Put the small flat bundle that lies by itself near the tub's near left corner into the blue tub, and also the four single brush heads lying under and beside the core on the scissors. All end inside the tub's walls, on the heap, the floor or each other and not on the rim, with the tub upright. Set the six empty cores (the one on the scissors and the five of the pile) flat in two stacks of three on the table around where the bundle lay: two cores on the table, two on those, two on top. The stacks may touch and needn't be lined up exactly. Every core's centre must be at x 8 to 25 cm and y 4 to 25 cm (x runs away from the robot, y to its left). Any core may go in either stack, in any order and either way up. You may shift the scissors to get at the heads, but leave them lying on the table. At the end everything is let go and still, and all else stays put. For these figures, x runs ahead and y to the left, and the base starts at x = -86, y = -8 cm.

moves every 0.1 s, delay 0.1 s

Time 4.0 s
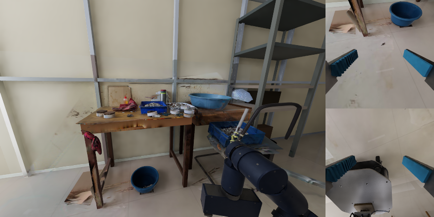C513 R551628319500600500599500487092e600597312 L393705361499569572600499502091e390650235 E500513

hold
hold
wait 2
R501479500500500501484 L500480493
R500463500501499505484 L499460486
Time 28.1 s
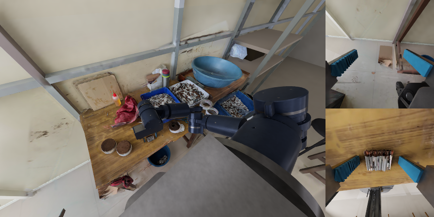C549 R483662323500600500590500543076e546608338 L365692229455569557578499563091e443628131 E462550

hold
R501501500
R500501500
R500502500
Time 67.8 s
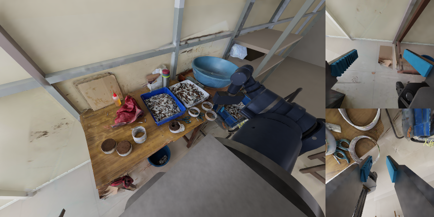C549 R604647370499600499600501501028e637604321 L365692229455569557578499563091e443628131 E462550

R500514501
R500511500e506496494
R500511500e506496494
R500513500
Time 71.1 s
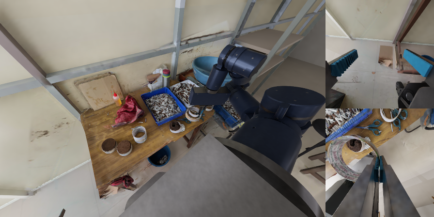C549 R554615338500600500600500502002e599580363 L365692229455569557578499563091e443628131 E462550

hold
R495501500500499500498e495500501
R482507498498496500498e486504502
R466516496495493500498e476509502
R452525494494490500498e467514501
R443533492495488500498e459518499
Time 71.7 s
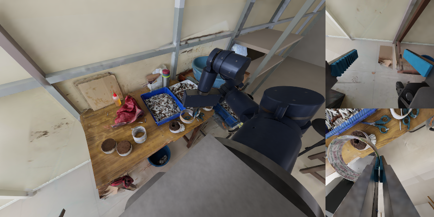C549 R543620337500600495600500510002e592583363 L365692229455569557578499563091e443628131 E462550

R439541490497486500498e454521495
R438548487499485501498e453522490
R441550484502484501498e454522486
R448548483504483501498e457520484
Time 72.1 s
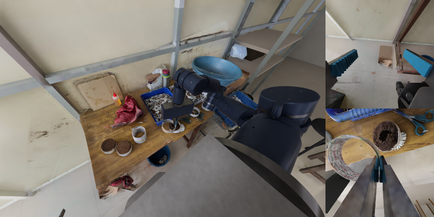C549 R518638333501600493595501531002e574591360 L365692229455569557578499563091e443628131 E462550

R456542484505484501498e463517483
R467532487505487501498e472513485
R481519491503492501498e484508490
R493507496e494503496
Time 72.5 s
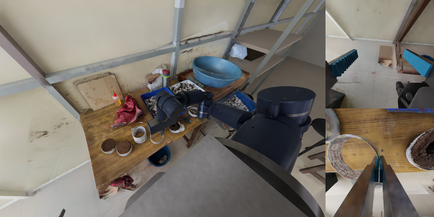C549 R501653326500600499586500551002e560598354 L365692229455569557578499563091e443628131 E462550

hold
hold
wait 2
R500506500
R500512500
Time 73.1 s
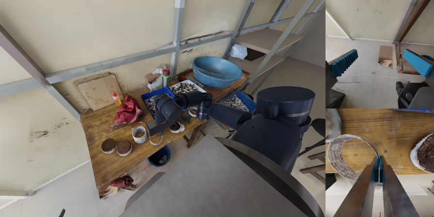C549 R500655326500600500585500552002e559599353 L365692229455569557578499563091e443628131 E462550

R501514500499500499498
R501509500
R500505500e501510493
R500505500e501511492
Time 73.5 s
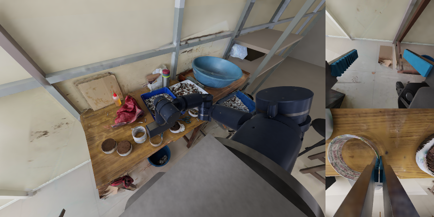C549 R500659326501600499585500552002e560600352 L365692229455569557578499563091e443628131 E462550

R500503499500500500526
R500500500500500500526
R500500500500500500513
hold
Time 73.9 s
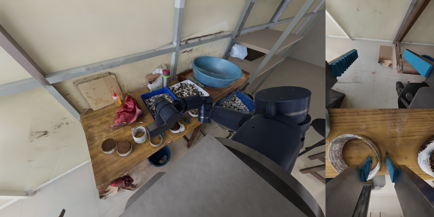C549 R500660326501600499586500552028e561603350 L365692229455569557578499563091e443628131 E462550

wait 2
R501487500
R502474501
R516469508
R530470514500499501500
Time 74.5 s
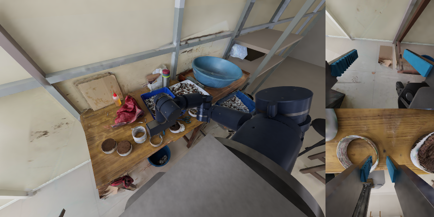C549 R502654326501600499585500552028e561601352 L365692229455569557578499563091e443628131 E462550

R536471517e526496509
R536471517501499500500e525495508
R536472516
R537472517500499500500
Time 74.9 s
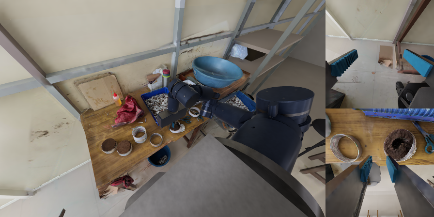C549 R517641333501600499585500553028e571598356 L365692229455569557578499563091e443628131 E462550

R537472517
R536472517501499500500
R536472516
R537471516501499500500e536476508
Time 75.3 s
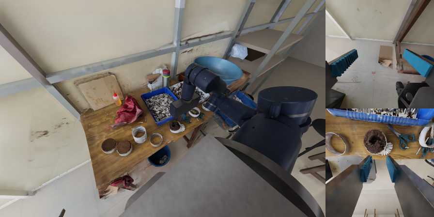C549 R532629341501600500584500555028e582592360 L365692229455569557578499563091e443628131 E462550

R521483510e524482505
R505495504
R500500500
hold
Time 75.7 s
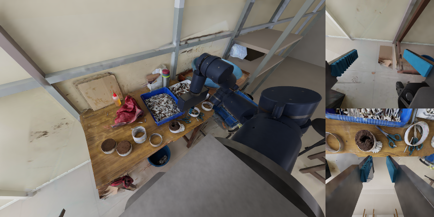C549 R539623344500600501583499555028e590587362 L365692229455569557578499563091e443628131 E462550

hold
R501503501498501501500e506502498
R503510504493505502500e520506494
R508520511488511502500e535508488
R516528523487516503500e549507481
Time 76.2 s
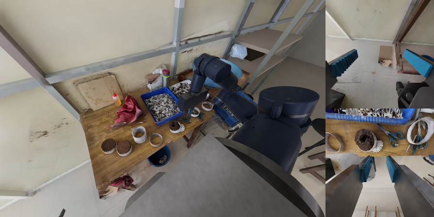C549 R540627346499600493586505551028e597588360 L365692229455569557578499563091e443628131 E462550

R529535537489520504500e559502475
R548540551493522503500e564494470
R569541563499522500500e562484467
R589535567505521496500e555475468
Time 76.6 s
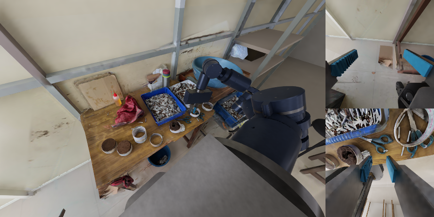C549 R555642364489598482596515525028e620587350 L365692229455569557578499563091e443628131 E462550

R601525564509517493500e546469471
R601514555510512491500e536468476
R584504541509508491500e524473482
R553499523506505493500e513483490
